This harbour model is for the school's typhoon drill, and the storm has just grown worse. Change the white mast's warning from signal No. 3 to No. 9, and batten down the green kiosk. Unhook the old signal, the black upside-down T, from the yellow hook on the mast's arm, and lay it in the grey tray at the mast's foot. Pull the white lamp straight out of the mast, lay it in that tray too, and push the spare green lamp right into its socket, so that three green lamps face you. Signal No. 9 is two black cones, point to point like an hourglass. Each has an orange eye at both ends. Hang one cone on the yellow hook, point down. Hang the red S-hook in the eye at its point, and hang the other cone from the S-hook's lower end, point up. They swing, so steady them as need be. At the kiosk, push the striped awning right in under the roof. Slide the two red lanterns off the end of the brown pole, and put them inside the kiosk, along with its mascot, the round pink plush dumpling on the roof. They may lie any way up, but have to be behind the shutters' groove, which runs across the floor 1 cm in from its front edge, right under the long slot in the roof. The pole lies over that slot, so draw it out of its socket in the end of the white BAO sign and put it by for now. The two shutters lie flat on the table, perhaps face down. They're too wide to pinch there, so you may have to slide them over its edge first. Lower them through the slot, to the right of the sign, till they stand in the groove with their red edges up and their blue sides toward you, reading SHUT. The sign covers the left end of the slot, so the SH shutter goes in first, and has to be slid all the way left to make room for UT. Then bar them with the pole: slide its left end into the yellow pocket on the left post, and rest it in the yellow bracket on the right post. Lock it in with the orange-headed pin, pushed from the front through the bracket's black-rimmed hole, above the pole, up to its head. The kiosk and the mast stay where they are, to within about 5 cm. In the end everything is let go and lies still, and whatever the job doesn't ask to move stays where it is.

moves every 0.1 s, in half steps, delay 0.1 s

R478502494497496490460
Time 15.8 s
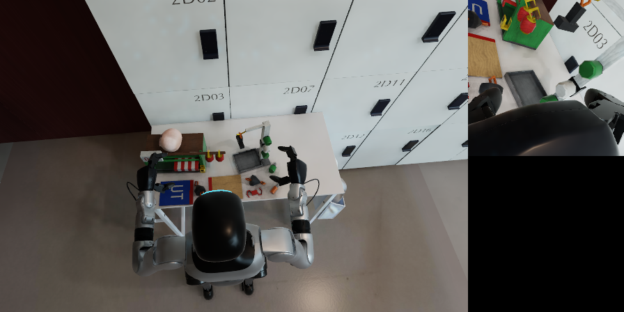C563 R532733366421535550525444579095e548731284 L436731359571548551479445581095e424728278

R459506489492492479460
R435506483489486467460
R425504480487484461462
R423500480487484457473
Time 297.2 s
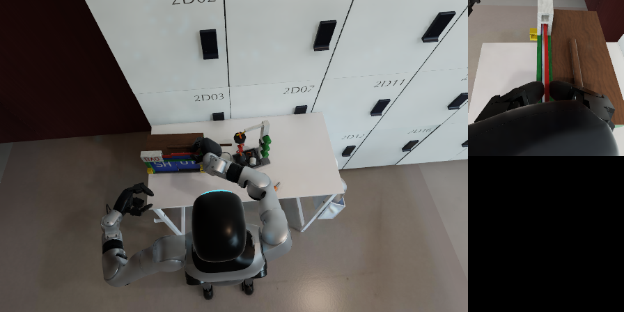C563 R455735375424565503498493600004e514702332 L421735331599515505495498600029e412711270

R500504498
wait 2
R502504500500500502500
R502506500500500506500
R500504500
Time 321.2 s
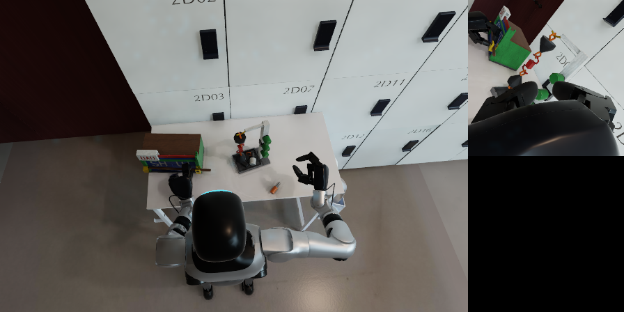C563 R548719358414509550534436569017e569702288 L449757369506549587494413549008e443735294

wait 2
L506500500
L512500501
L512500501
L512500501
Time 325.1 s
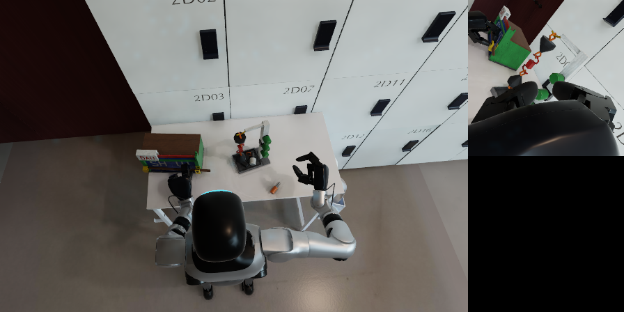C563 R548719358414509550534436569017e569702288 L449757369508549587493413549008e443735293

L478500498500492502497
L478500498500492500497
L480500498500492502497
L480500498500494502497
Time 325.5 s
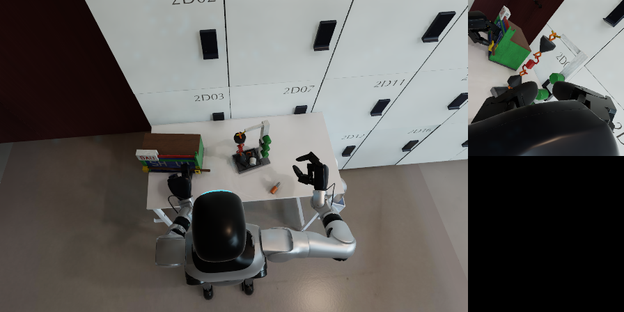C563 R548719358414509550534436569017e569702288 L448757369508549587492413549008e442735293

L484500499
L490500499
L494500500
hold
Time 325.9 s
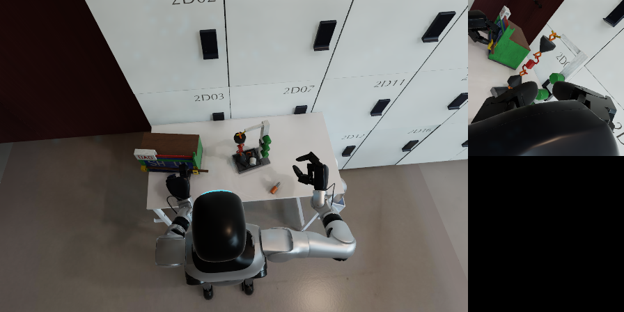C563 R548719358414509550534436569017e569702288 L447757369506549587492413549008e442735293

hold
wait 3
L506500500
L512500499
L512500501
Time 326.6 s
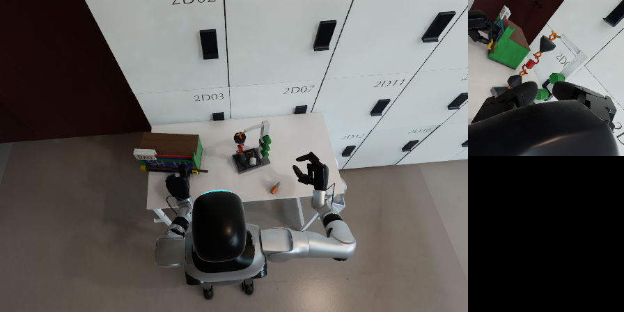C563 R548719358414509550534436569017e569702288 L446757369505549587492413549008e442735293

L512500501
L512500501
L512500501
L512500501
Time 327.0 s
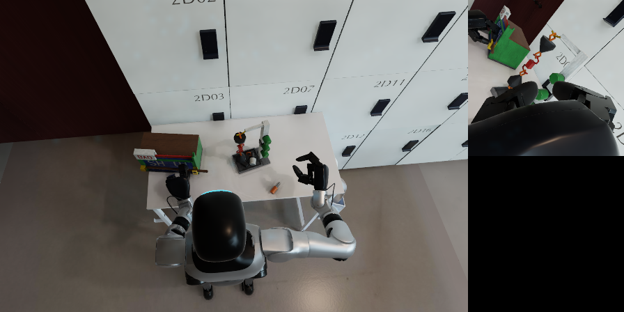C563 R548719358414509550534436569017e569702288 L446757369504549587491413549008e442735293

L510500501
L510500501
L510500501
L510500501
L508500501
L508500501
L508500501
L506500500
L504500500
L504500500
hold
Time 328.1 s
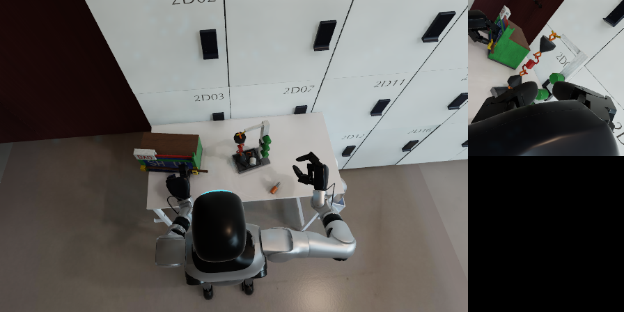C563 R548719358414509550534436569017e569702288 L446757369504549587491413549008e443735293

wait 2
L504498498500498498497
L506498495500494498497
L504496496
L500496498
